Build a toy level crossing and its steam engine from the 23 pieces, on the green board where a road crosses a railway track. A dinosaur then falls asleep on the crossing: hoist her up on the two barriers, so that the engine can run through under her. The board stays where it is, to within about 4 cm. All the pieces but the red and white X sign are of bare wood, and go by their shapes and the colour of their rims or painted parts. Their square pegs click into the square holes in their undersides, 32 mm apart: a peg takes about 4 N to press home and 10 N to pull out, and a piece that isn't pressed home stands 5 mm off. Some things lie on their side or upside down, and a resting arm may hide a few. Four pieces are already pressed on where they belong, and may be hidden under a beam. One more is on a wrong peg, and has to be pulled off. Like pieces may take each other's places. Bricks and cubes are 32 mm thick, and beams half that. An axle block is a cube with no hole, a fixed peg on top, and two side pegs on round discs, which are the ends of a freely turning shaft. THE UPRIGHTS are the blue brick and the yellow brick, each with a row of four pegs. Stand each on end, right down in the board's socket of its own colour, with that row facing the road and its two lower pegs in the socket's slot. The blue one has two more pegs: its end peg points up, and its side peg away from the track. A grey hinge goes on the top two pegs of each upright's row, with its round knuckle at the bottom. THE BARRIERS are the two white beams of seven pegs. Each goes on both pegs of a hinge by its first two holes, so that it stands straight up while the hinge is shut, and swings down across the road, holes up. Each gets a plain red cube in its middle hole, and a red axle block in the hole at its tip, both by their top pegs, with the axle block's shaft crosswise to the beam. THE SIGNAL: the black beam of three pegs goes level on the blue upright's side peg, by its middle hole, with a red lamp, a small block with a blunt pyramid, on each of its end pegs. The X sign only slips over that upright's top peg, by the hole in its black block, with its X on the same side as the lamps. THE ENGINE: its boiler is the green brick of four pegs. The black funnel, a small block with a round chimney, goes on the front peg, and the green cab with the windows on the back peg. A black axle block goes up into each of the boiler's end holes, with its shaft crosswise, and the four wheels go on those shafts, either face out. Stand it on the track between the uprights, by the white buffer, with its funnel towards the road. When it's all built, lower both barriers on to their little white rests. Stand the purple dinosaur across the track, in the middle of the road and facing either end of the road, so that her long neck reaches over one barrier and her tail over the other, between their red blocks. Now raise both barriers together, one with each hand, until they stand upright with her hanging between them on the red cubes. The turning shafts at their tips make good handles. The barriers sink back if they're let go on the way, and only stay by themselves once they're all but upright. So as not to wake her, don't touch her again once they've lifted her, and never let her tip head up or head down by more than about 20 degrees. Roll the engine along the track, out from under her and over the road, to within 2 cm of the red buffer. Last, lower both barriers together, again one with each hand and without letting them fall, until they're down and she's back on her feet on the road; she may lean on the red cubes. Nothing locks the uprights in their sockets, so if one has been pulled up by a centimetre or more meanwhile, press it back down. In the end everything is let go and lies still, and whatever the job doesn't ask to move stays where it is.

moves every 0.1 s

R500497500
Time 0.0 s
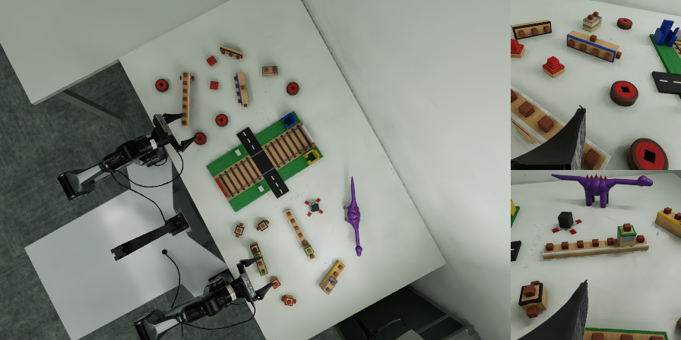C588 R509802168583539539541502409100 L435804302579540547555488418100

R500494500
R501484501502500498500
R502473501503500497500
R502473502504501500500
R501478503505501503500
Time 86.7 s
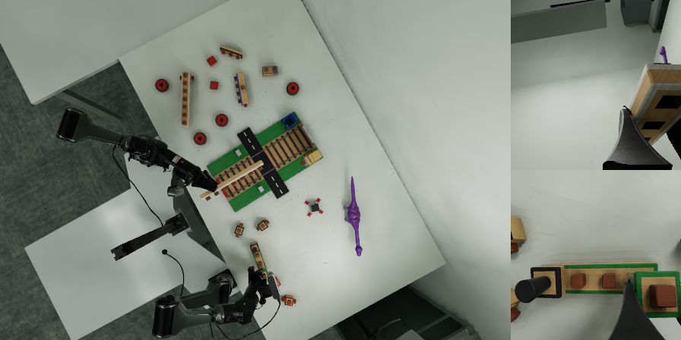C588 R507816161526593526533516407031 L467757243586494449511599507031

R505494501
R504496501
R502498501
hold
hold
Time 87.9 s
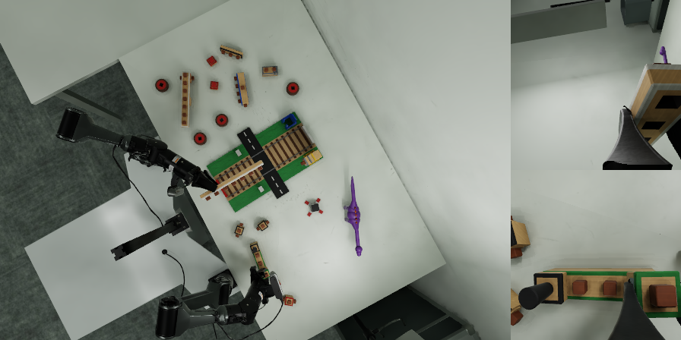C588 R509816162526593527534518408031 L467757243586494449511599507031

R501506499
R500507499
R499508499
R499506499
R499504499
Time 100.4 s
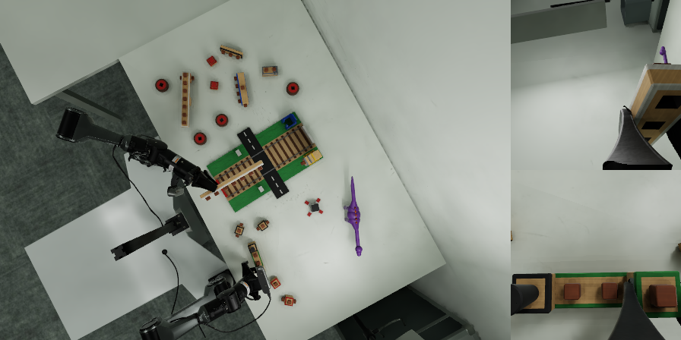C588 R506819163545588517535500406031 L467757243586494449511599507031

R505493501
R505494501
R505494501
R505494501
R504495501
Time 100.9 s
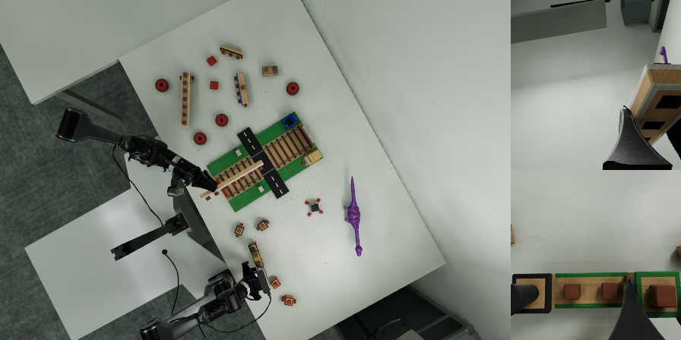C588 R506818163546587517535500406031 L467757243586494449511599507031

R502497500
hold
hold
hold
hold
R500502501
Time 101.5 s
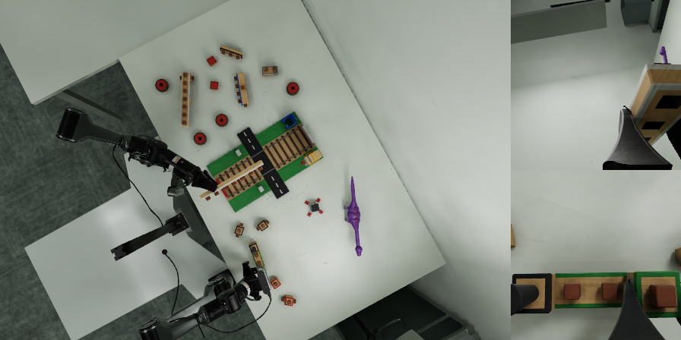C588 R507818163547587518534500406031 L467757243586494449511599507031

R500504502
R500507502
R500510502500499500490
R500509501
R499507501
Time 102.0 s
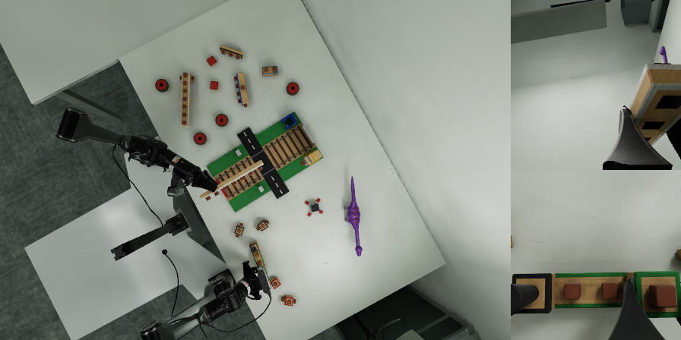C588 R507819163548586517534500406031 L467757243586494449511599507031

R499504501500499500517
R499504501500499500517
R499504501500499500515
R498504501
R497505501
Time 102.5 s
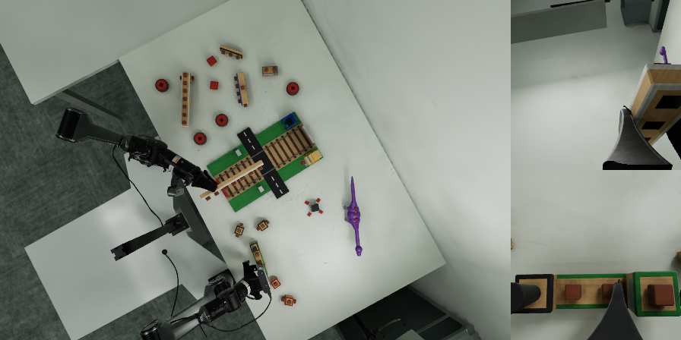C588 R507819163548586518535500406047 L467757243586494449511599507031

R498504500
R499502500
R494491498
R489482496
R488476494
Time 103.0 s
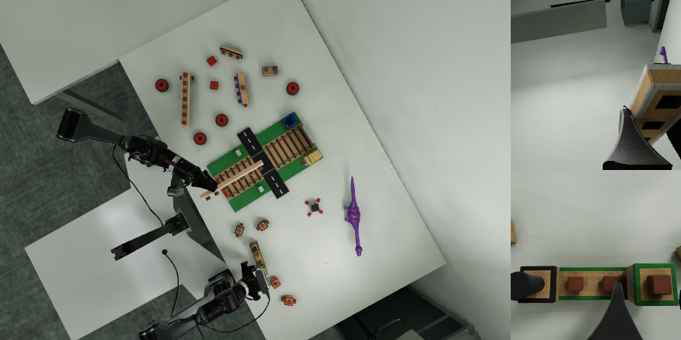C588 R505817163548586518536500407047 L467757243586494449511599507031

R489475493499501501500
R500474495497498496500
R511472496496496492500
R520471497494495487500
R525471497493493484500
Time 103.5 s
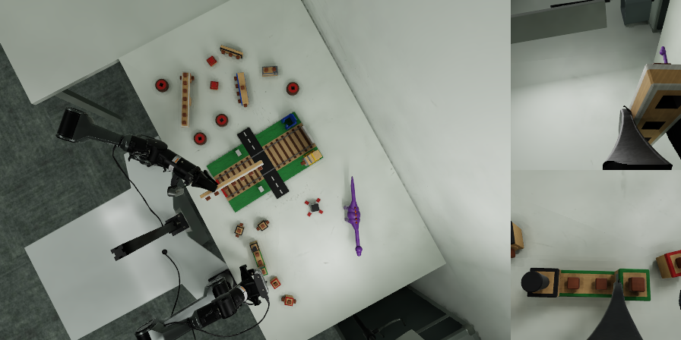C588 R507807162554583517539493408047 L467757243586494449511599507031

R529469498492492481508
R533466499491491480508
R534464501490490479500
R533464502489490478500
R531464505489489478500
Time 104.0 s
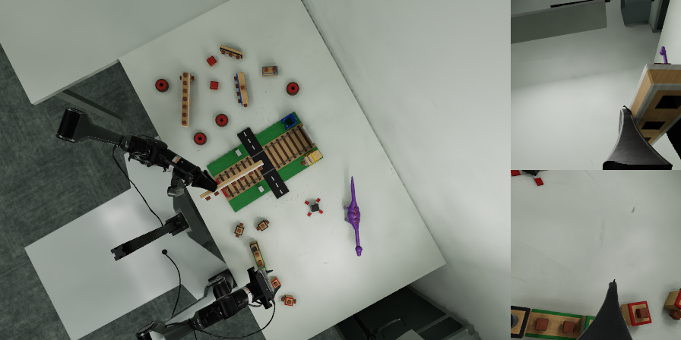C588 R519796162571568516546472416055 L467757243586494449511599507031

R529464507489488479500
R527463511490488479500
R525463513490487479500
R522464516490487480500
R520465519490486480500
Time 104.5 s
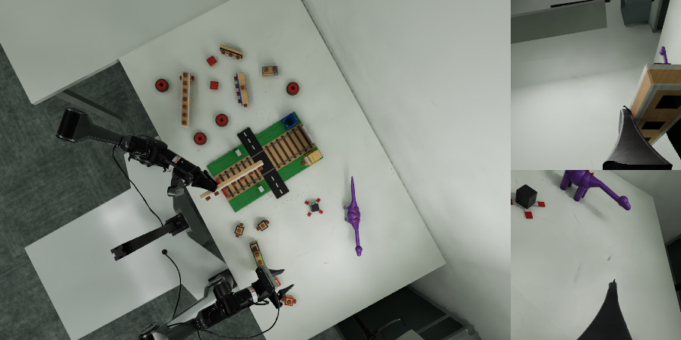C588 R528784167584550521549449429055 L467757243586494449511599507031

R516466522490484481500
R513467524491484481500
R510467527491483481500
R508468529492483482500
R505469531492483482500
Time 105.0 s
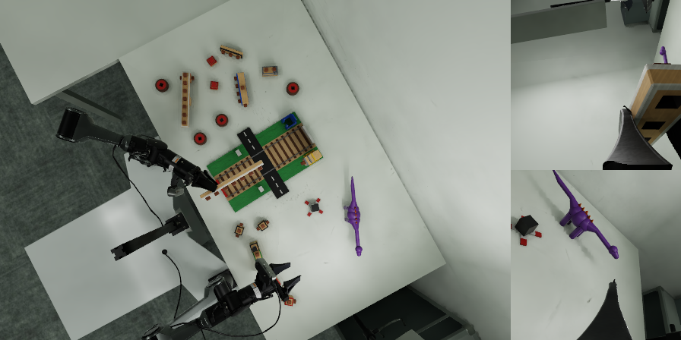C588 R532774177587533536548430447055 L467757243586494449511599507031

R503470531492483481500
R500470532492483481500
R498470533493483481500
R494470534494484481500
R492470535494484480500
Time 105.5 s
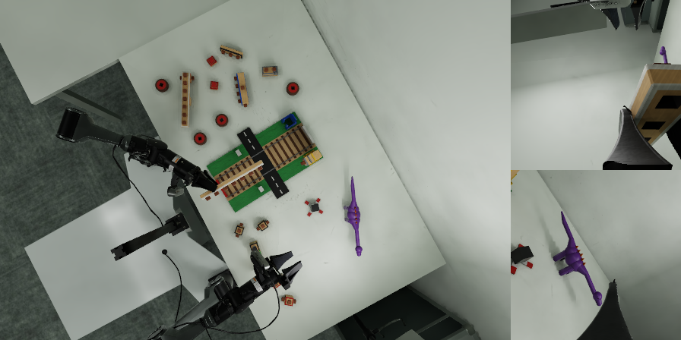C588 R531765190582518554540415467055 L467757243586494449511599507031

R489471535495484480500
R487472535497484481500
R483474536498483483500
R480475536499482483500
R476477536499481484500
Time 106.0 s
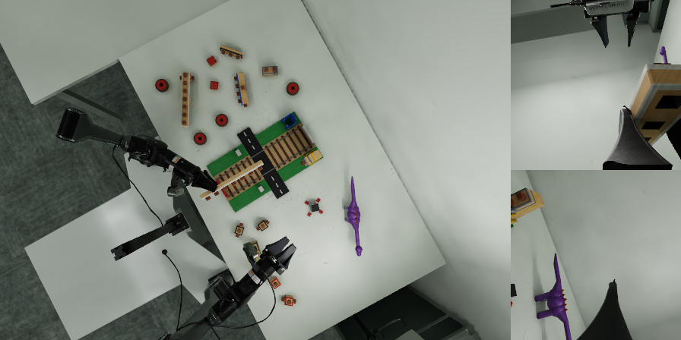C588 R525757204569503572526406480055 L467757243586494449511599507031

R473479536499481483500
R480483525499487488500
R478485524500487489500
R474485525500485489500
R478487521500487490500
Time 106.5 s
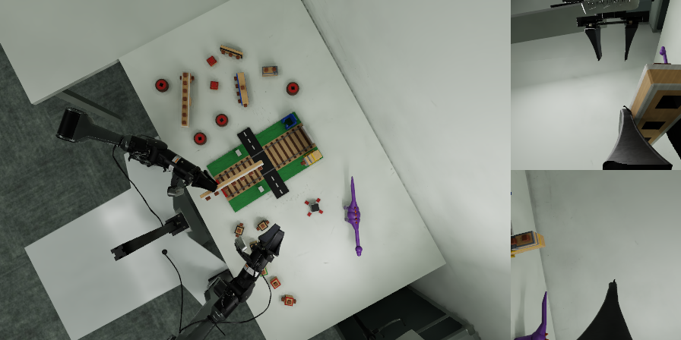C588 R515753215552495585514402486055 L467757243586494449511599507031

R474487522500486490500
R470488523500484490500
R475489519501487491500
R472490519501486490500
R467491520501484490500
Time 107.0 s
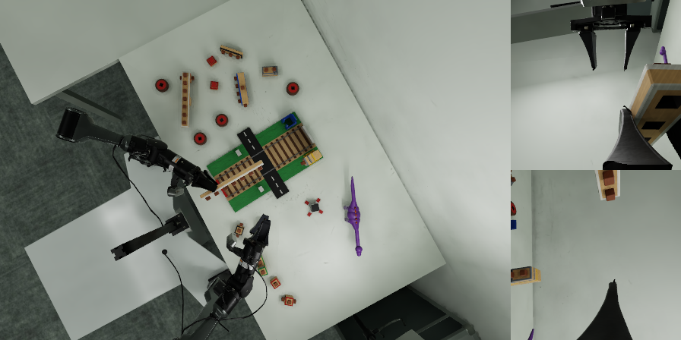C588 R505751223534491594505401488055 L467757243586494449511599507031

R472492517501487492500
R469492516501486491500
R466493517501484490500
R472494514501486492500
R468496514501485491500
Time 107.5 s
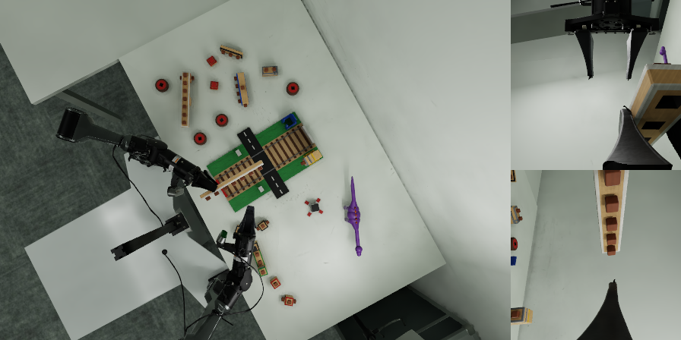C588 R493751230513489599498401489055 L467757243586494449511599507031

R465498514501484491500
R470497511501487492500
R473498509500488493500
R476500508499489494500
R477501508499490494500
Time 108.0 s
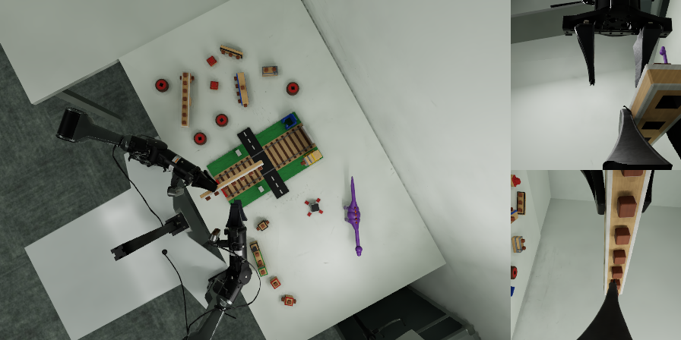C588 R481753234494490599491401489055 L467757243586494449511599507031

R480501507500491495500
R488499505500495497500
R491499504500496498500
R493500504499497498500
R493502504499497498500
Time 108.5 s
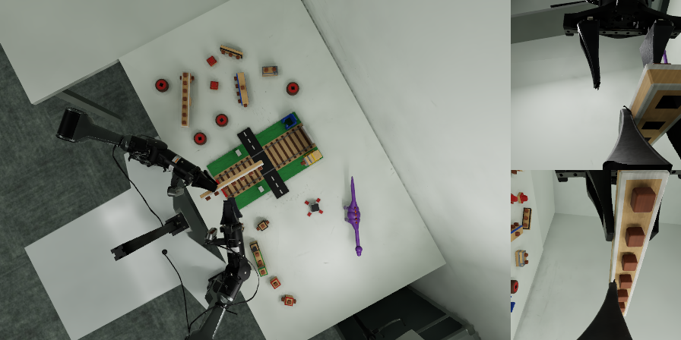C588 R477755236487492599489401490055 L467757243586494449511599507031

R492502504498497498500
R493502504498497498500
R493502504498497498500
R496502503
R498500502
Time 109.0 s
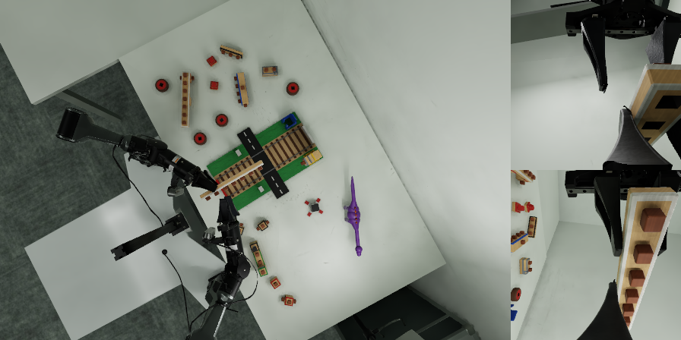C588 R474756236482494598488401492055 L467757243586494449511599507031

R500499502
R501499502
R501498502
R502498501
R502498501
hold
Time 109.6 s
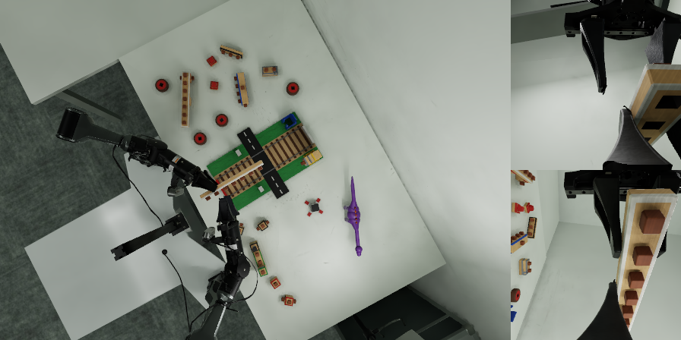C588 R473756237482494598487401492055 L467757243586494449511599507031

hold
hold
hold
hold
R499500509
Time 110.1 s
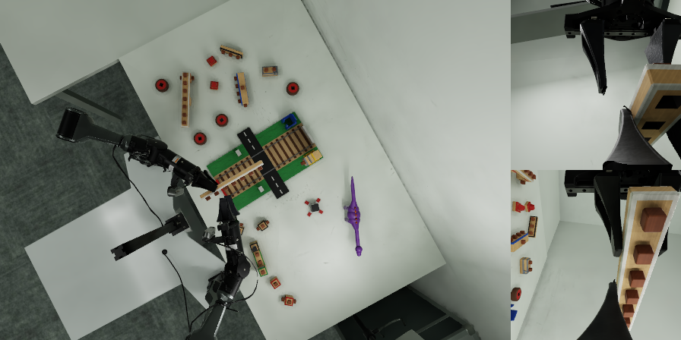C588 R473756237482495598487401492055 L467757243586494449511599507031

R498501517
R499501516
R501501515
R500500515
R500499514
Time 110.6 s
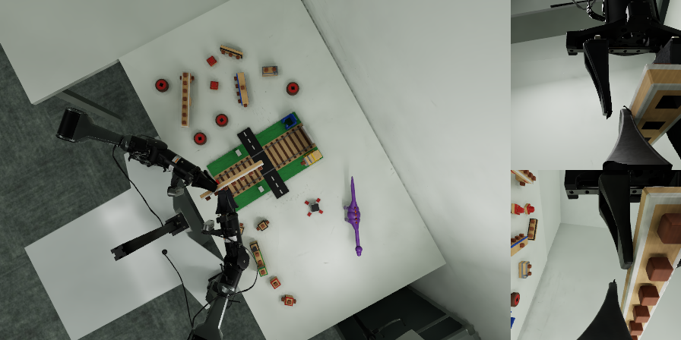C588 R472757243481495598487401493055 L467757243586494449511599507031

R500499513
R500499511
R500499510
R501499507
R501499507
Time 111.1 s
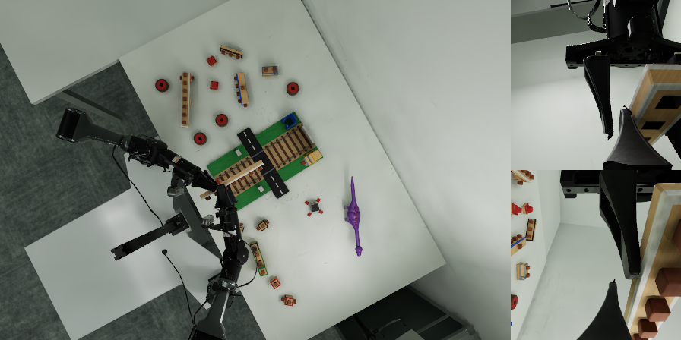C588 R472757247482495598487401493055 L467757243586494449511599507031

R500499508
R500499507
R501499505
R501499502
hold
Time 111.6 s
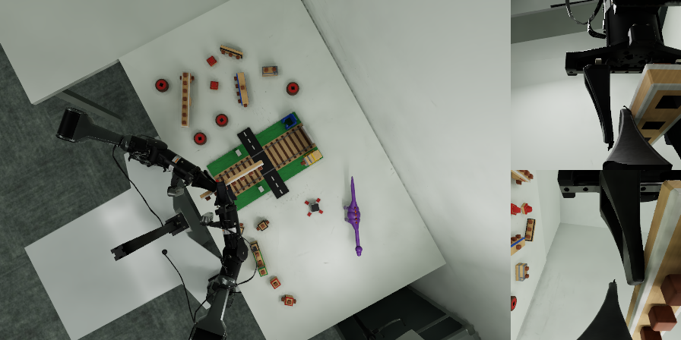C588 R471757249482495598487401493055 L467757243586494449511599507031

hold
R501500501501500500460
R501500501500500500460
R501499500500500500460
R500499500500500501470
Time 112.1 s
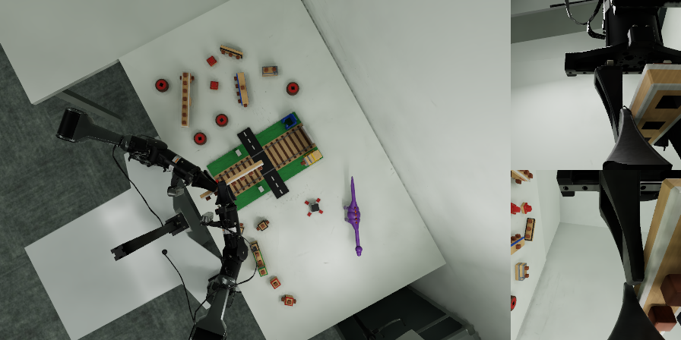C588 R472757249482495598487401493031 L467757243586494449511599508031

R500500500500500501470
R500500500500500501470
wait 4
L500499500500500499517
L500499500500500499517
L500499500501500500515
hold
